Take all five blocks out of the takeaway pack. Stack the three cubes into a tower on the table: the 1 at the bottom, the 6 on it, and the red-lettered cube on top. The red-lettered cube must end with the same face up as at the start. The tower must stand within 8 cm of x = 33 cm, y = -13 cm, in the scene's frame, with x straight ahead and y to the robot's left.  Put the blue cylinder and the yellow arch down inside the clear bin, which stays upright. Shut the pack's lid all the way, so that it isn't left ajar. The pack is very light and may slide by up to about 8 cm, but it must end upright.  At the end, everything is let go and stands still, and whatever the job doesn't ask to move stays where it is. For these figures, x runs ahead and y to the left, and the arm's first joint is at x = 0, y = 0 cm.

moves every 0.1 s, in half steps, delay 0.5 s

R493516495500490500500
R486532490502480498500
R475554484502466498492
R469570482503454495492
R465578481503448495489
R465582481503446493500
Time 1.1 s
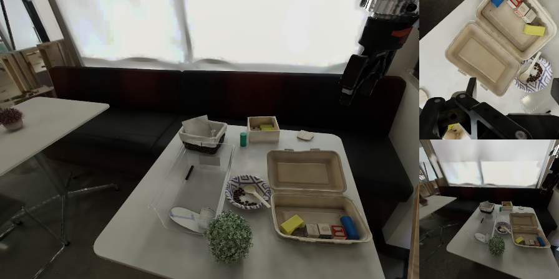C534 R577558365491600503417495444087e652469268

R465582483505444493492
R467580485505444495500
R465580485503444495492
R465580485503444495495
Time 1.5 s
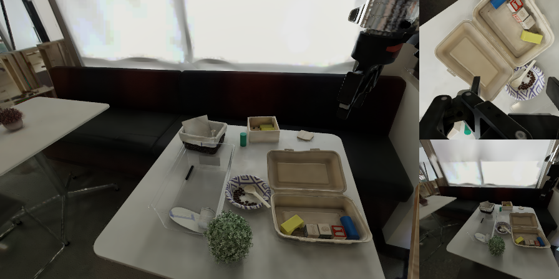C534 R574565362492600503427496432079e652467271

R465580485503444495491
R465580483503444493495
R463582483501444494492
R463582483501444494500
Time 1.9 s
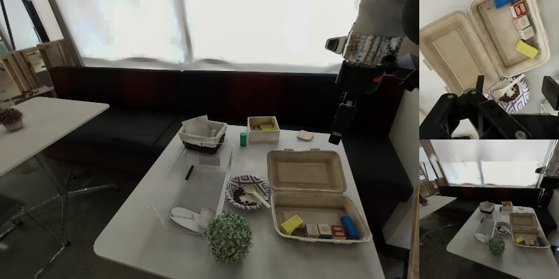C534 R568577358494600502447499415070e649464279

R461582486501444496492
R461582486501444496495
R461582486501444496492
R459582486501444496495
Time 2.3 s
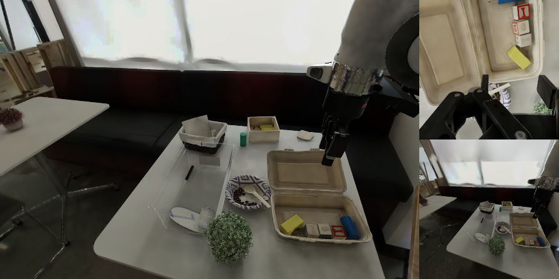C534 R562588354495600502471500404061e642461288

R458584488499444496492
R456584488499446496495
R456586492499446494492
R459588496499446494500
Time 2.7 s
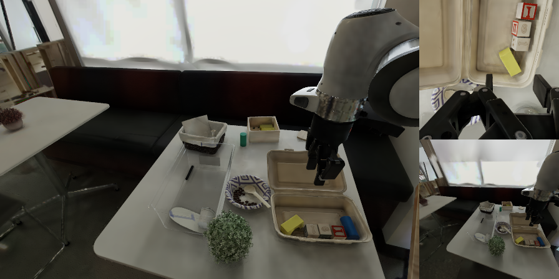C534 R556600350497600501498501400052e630459297

R468584503499458496495
R477580508500472498500
R483562511500484500500
R485546510500490500500
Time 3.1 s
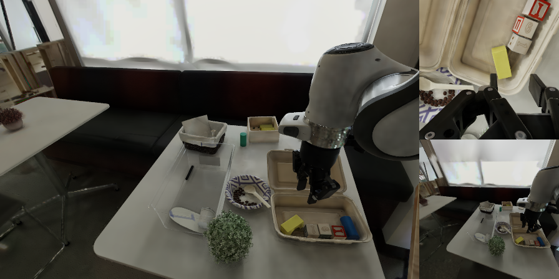C534 R551611345498600501526501403042e616460304

R488526512500494500500
R488512512
R488504512
R490500512
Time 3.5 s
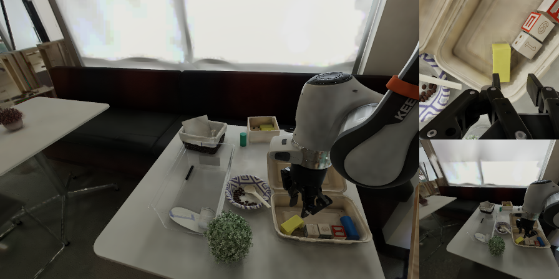C534 R548623344500600500544500410037e601463309

R491498509
R491498509
R493500509
R495500505
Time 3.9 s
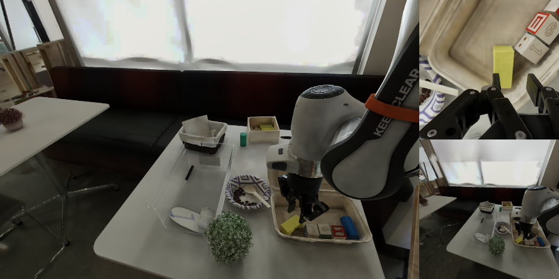C534 R548627344502600500546499411037e594466311

hold
hold
hold
hold
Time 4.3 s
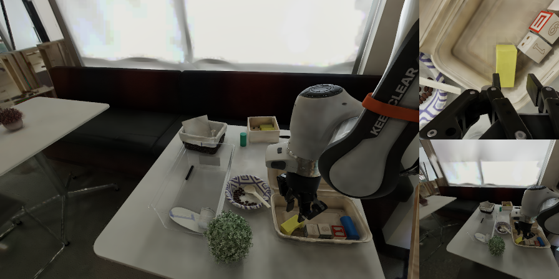C534 R547627345501600500546500411037e594466311

hold
hold
R502516500
R504532499500504502500
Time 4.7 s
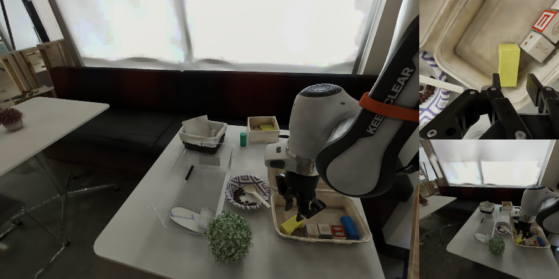C534 R546627345501600500547500412037e593467312

R504550499
R506562501500506500500
R506564501
R502562502
R498552502
R496540503
R494524503
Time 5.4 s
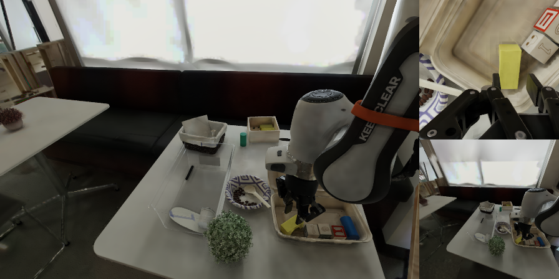C534 R547631345499600500545501411037e590468314

R496512503
R496504503
hold
hold
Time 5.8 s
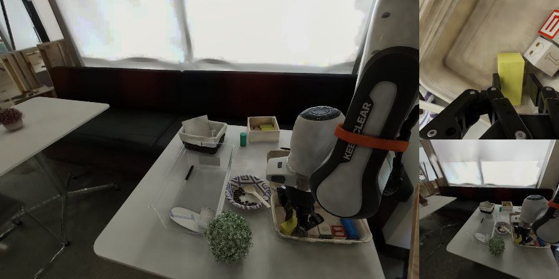C534 R548639345500600500544500410037e583474319

hold
hold
hold
R500500500500498500462
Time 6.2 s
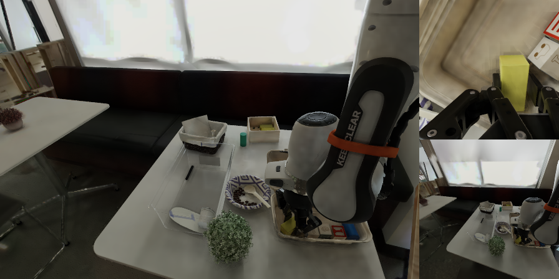C534 R547642345500600500544500410037e581476321

R500500500500500500462
R500500500500500500465
R500500500500500500471
R500500500500500500471
R500500500500500500471
hold
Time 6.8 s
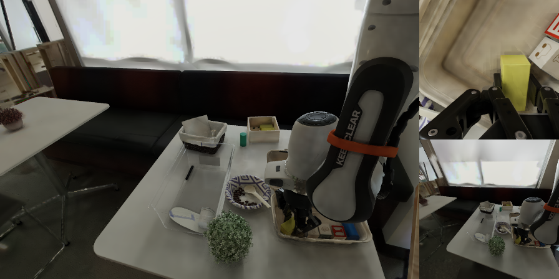C534 R547642345500600500544500410031e581476321

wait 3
R502482502
R502464502
R505440503
R509418503
R500410502500502498490
R490410500500504498490
R462406506497510496490
R437406512497514496490
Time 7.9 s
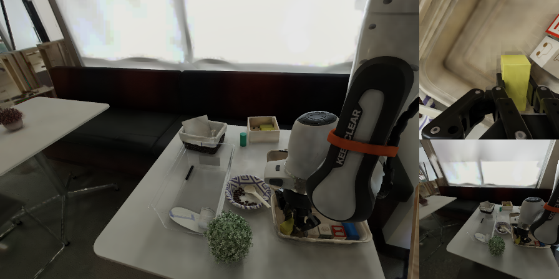C534 R547641346499600501544501410028e582475320

R411404528497518496490
R397404540499520496490
R392412549499522496490
R391420555499524494490
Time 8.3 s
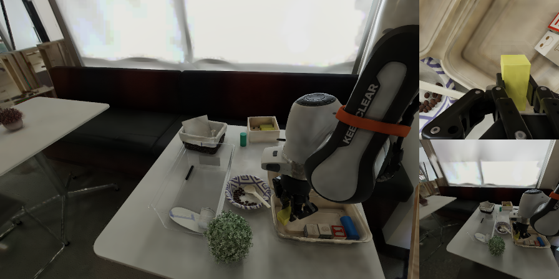C534 R544631349499600501544502410028e588470315

R390430563501524494490
R389440571501524492490
R387458580501522492490
R386474588502522490490
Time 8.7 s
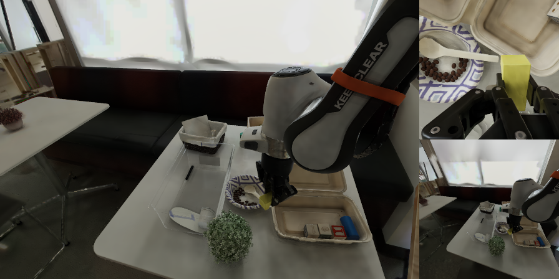C534 R528617354497600500536501407028e593466312

R388496600502524490490
R389514608500524490490
R402546614500524490490
R412572614499524490490
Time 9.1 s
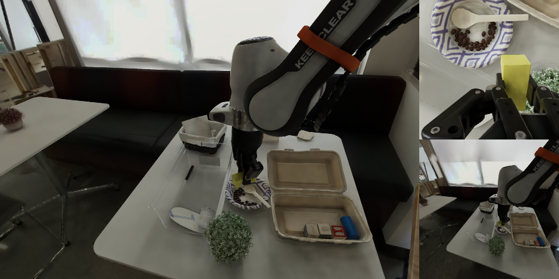C534 R510605363496600499527501404028e590468313

R432604599499526492490
R446624585499526492490
R465630560499524494490
R472626543499522496490
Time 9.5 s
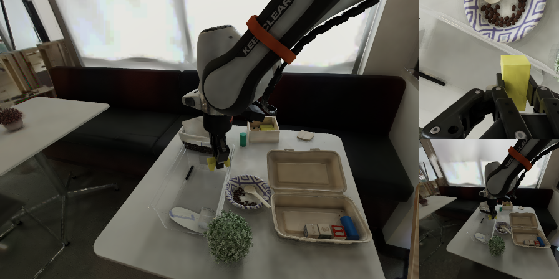C534 R496603375497600501519501402028e581475318

R475610524500518498490
R478592513500516498490
R479574507502512500490
R481562505502508500490
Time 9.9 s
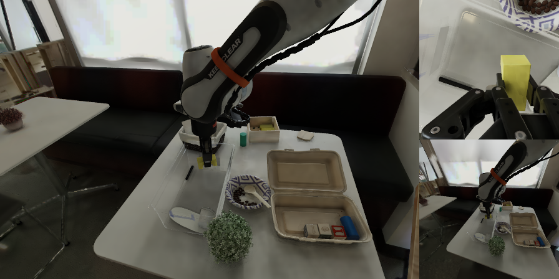C534 R489617390499600500509500400028e569489326

R482544503502506500490
R484530502502506500490
R486516502502506500490
R486506502502506500490
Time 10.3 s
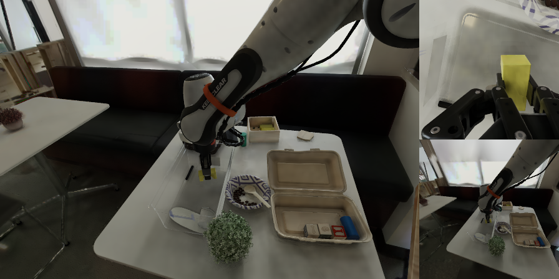C534 R488634393500600499502499400028e562501332

R488500502500506500490
R490500500500506500490
R492500499500506500490
R492500499502506500490
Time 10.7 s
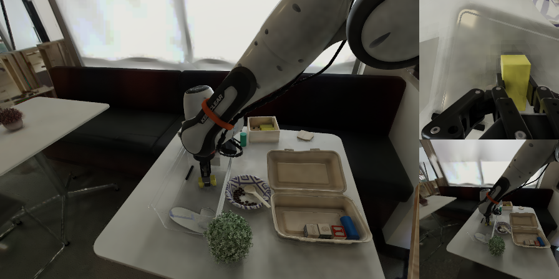C534 R487642394501600500502500400028e560507333

R493500497
R496500499
hold
hold
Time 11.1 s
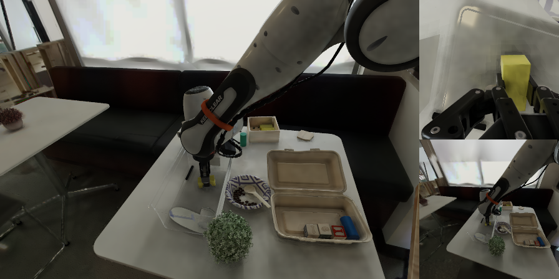C534 R486642394500600500501500400028e560507333

hold
hold
hold
R505500503
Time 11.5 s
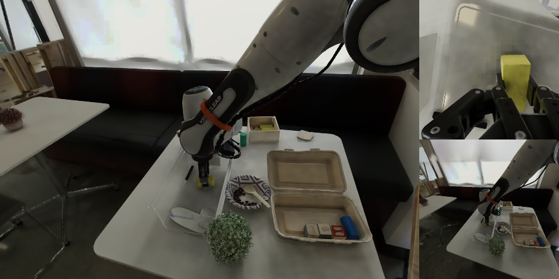C534 R485642394500600500499500400028e560508333

R505500503
R505500503
R503500504
hold
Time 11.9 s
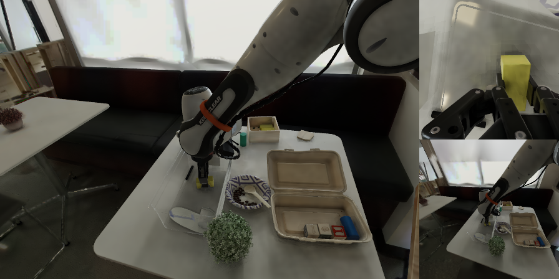C534 R485642393500600500499500400028e559508333

hold
hold
hold
R500500500500500500516
R500500500500500500516
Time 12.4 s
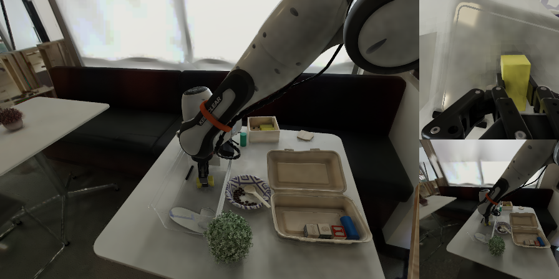C534 R485642394500600500499500400028e559508333

R500500500500500500516
R500500500500500500510
hold
hold
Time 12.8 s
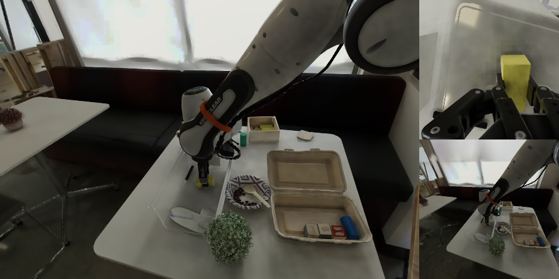C534 R485642394500600501499501400028e559508333

hold
hold
hold
hold
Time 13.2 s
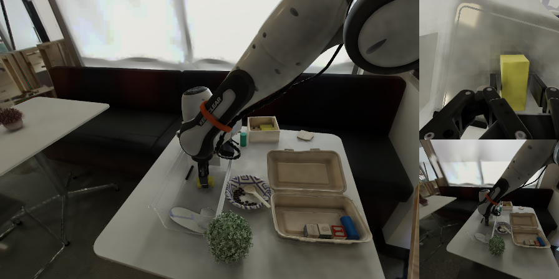C534 R485642394500600501499501400044e559508333

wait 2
R502482498
R504462497
R507422493498502500500
R512384488496502499500
R532354471492502499500
R552338454488502498500
R584352427486504498500
R607370407483504496500
R633406389483504496500
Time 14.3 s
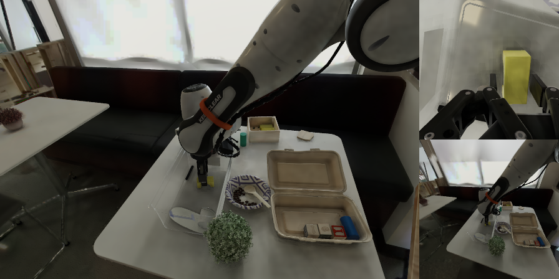C534 R484638395499600502499502400044e560506332

R647432377484502498500
R657460371484502498500
R657478371486502502500
R653492374486502504500
